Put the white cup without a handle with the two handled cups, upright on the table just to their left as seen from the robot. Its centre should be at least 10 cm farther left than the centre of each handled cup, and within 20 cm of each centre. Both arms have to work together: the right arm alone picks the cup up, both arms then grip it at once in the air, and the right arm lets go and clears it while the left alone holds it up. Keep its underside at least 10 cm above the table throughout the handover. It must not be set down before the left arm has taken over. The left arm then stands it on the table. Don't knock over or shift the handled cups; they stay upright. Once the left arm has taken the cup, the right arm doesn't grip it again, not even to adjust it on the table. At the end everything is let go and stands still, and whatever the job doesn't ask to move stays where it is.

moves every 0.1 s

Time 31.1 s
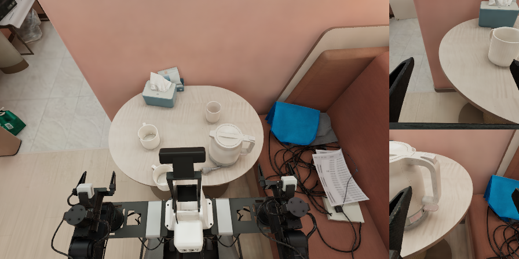C558 R578690329496504600600498504101 L416693323495507600600503505101

R498493504497499499500 L503498501498502502500
R495487508493497498500 L507494502498505503500
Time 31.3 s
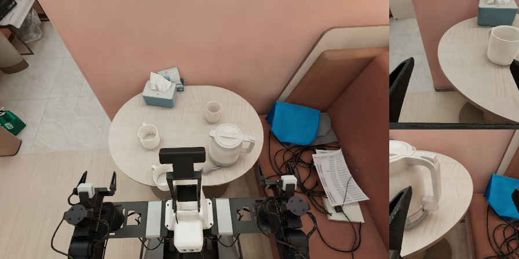C558 R578689329496507600600497505101 L416693323497508600600505502101

R494479516489496496500 L510492504496507505500
R492474522488494496500 L512490505495509506500
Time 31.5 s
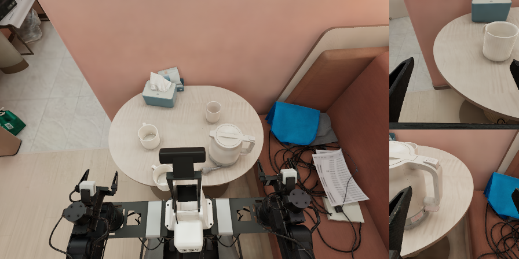C558 R577684332493513599600494507101 L419692324502512599600508497101

R491474525487494496500 L511490506495508505500
R488478528488492496500 L512491506496509505500
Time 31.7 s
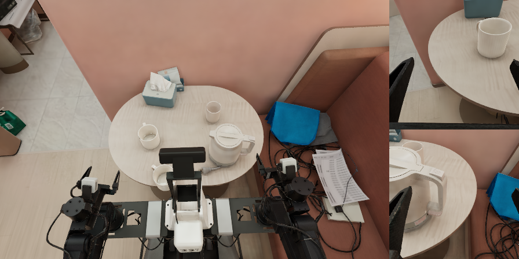C558 R575680336490518598599492512101 L421691325507515599599511491101

R490480531489493497500 L512491507496509505500
R489482532489492497500 L512491507495509505500
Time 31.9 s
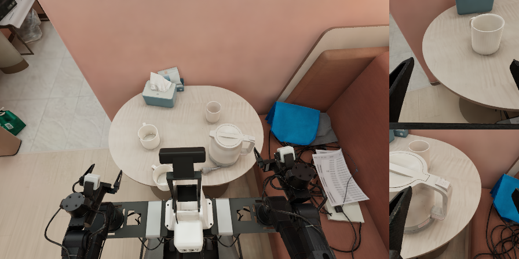C558 R572674342484526595598490519101 L424690326514521597597514483101

R494488523492496498500 L508492505497506503500
R491490524493495498500 L508492506498506503500
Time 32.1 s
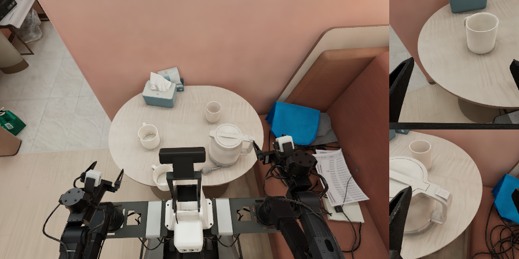C558 R571672347482531593597490522101 L426689327518524595596516478101

R487489528492492498500 L511493507497508504500
R485487534491491497500 L511493508496509504500
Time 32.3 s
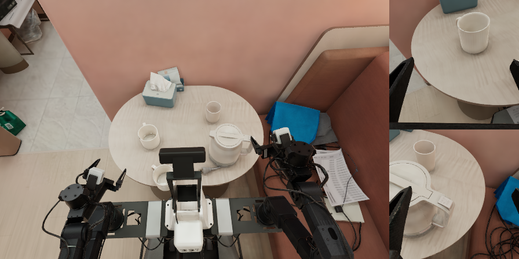C558 R568669352478535591596489527101 L428688329524527593594517471101

R490492526494494498500 L505494506497505503500
R488496526494494499500 L509494506497507502500
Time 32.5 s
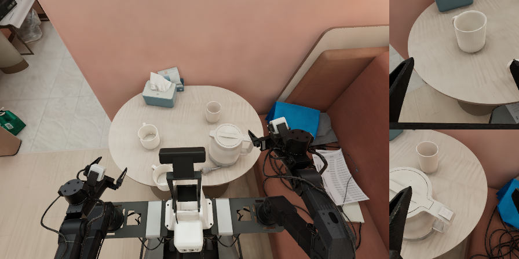C558 R567667356476538589595488530101 L429688330526529592593518468101

R485496530494492498500 L511494508497509503500
R483495536493491498500 L513494509496511503500
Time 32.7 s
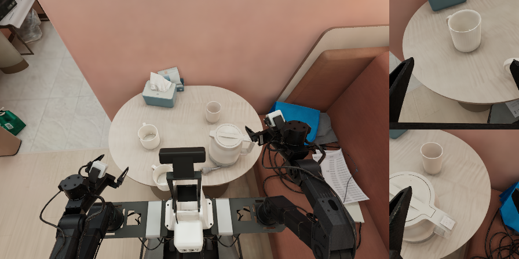C558 R563666362472542586592488536101 L431687331532534589590518460101

R488498526494494499500 L510494506498508502500
R487502526494494499500 L509494508498507502500
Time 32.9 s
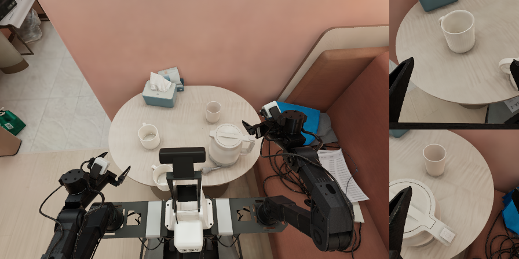C558 R561665367469546583591489540101 L433687333536536586588518455101

R484503530494492498500 L512495509498510503500
R482504536494492498500 L513495510496512502500
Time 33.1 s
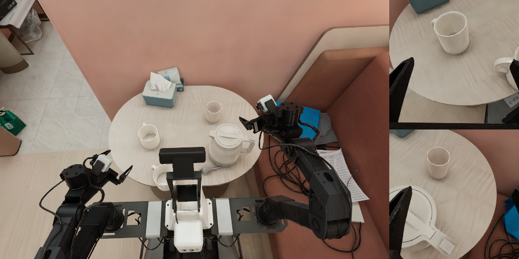C558 R558665373466548581589488545101 L436686334543539581583519447101

R487506526495494499500 L508495508498507501500
R486509525495494499500 L506496510498505501500
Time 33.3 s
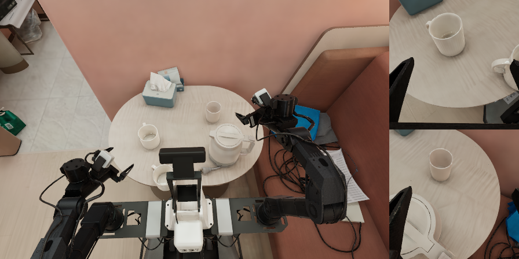C558 R555666378463551577587489549101 L437686336546541579581518444101

R483511528494493498500 L512496510498510501500
R480513533494492499500 L512496512497511501500
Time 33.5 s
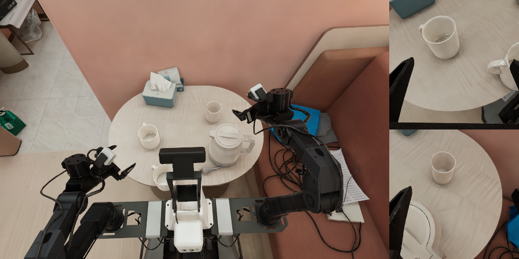C558 R552667383460553575584489553101 L440686337552543574576517437101

R486513525495495499500 L508496509498507501500
R487515523495495499500 L508496509498507501500
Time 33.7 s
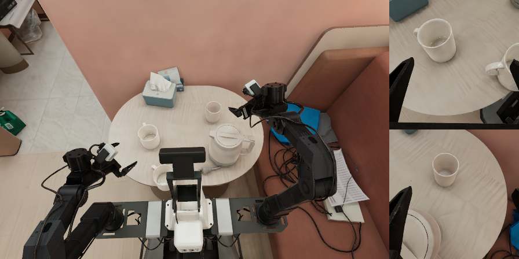C558 R550669387459556572583490555101 L441686339554545571574515434101

R483518525494494499500 L511497510498511500500
R481520529494493499500 L513498513497512500500
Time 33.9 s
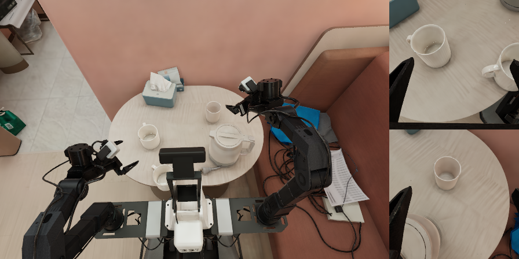C558 R547671391457557570581490558101 L443685340560545566568515428101

R486519521495495499500 L507499511498507500500
R487521520495496499500 L508499510498507499500
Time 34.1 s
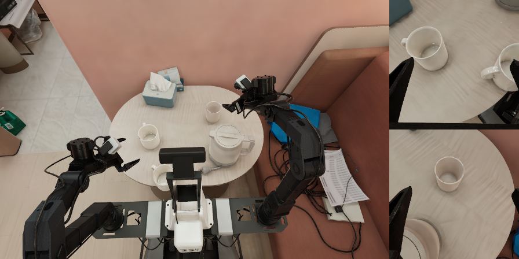C558 R544676397455561565578492562101 L445686343564547560563512423101

R484523522495494499500 L511499511498510499500
R481526525495493499500 L512500514498511499500
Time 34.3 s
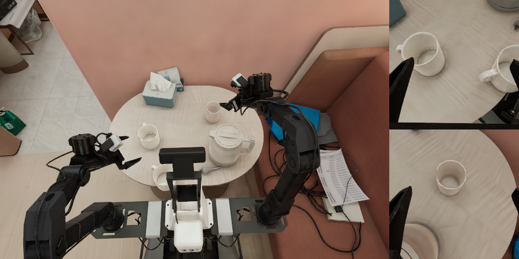C558 R540678401453562562576492565101 L447686345569547555558510419101

R487523518495496500500 L508500511498507499500
R487525516495496500500 L509501511498508498500
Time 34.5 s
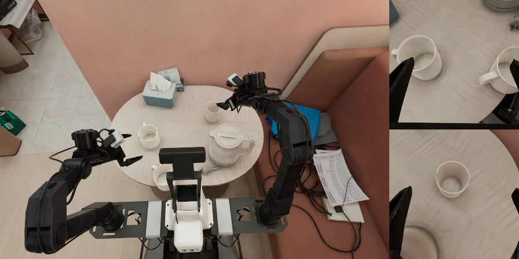C558 R538683404452565559574494567101 L449686347572547550554507416101

R486527518496495499500 L511501512499510498500
R484529519496495499500 L511502515498510498500
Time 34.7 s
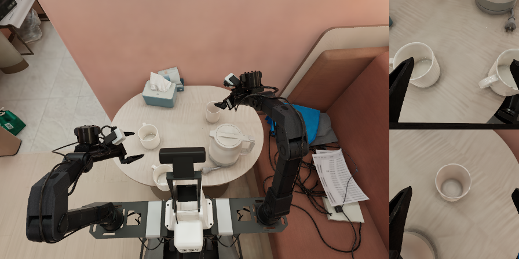C558 R536686406451566557573494568101 L450686348575547546549506413101

R487527514495496500500 L509501511498508498500
R489523510496496500500 L507501510499506498500
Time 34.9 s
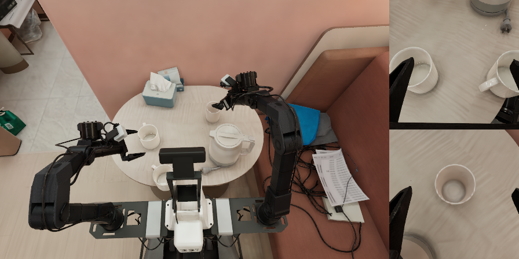C558 R533693410450568553571497571101 L452687351579546540544503410101

R491519509497497500500 L507501508500506498500
R492517508498497500500 L506501508500505498500
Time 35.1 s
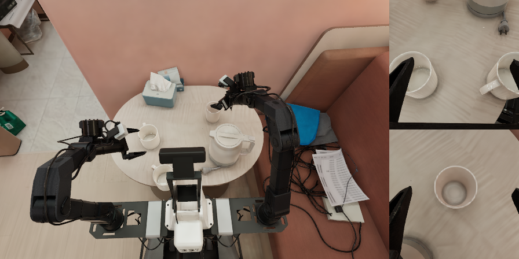C558 R532695411449569552570498572101 L453688352582545537540502409101

R493515506498498500500 L505501507500504498500
R494514505 L505500505500504499500
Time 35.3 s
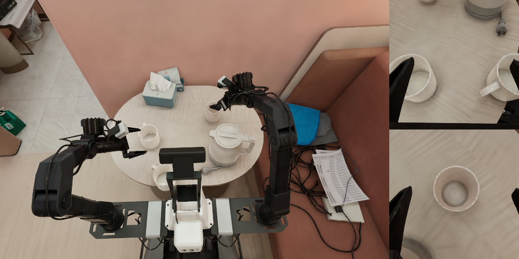C558 R531698412449570550569498572101 L454688353583544534538500408101

R494510504498498500500 L504499504501503499500
R495508504 L504499504501503499500
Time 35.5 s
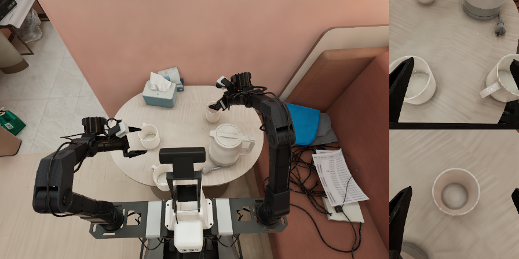C558 R530699414449570550569498573101 L454688354584543533537499407101

R495508504 L503500504501503499500
R495509503499498500500 L503499505
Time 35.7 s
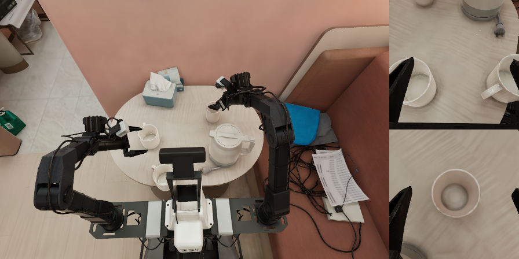C558 R530700414449570549568499573101 L454689355585543531535499406101

R495509502 L503499504501502499500
R496506502 L503499503
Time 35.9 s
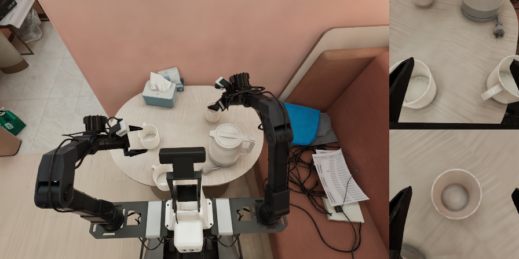C558 R530702414449571549568499573101 L455689355585542531535499406101

R497504501 L502499502
R498502501 L502498501
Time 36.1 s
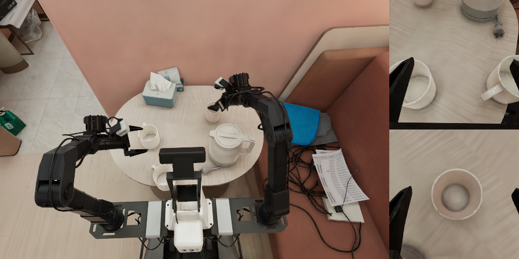C558 R529702414449571548568499574101 L455689355586542530534498406101

R498501500 L502498501
R498501500 L502498501
R498501500 L501498501
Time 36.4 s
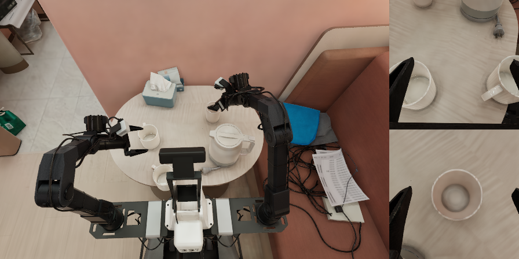C558 R529702414448571548568499574101 L455689355586542530534499406101

R498501500
hold
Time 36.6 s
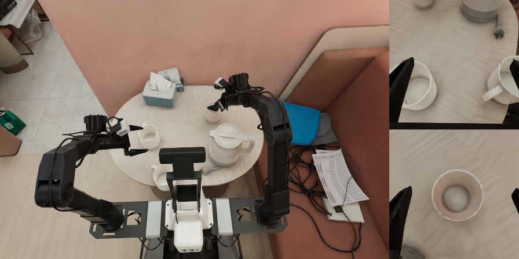C558 R529702414448571548567499574101 L455689355586542530534499406101

hold
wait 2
R499506501
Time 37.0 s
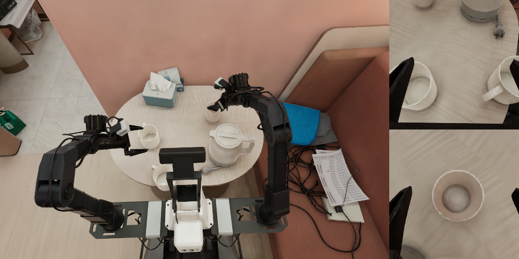C558 R529702415448571548567499574101 L455689355586542530534499406101

R498513501
R497526502
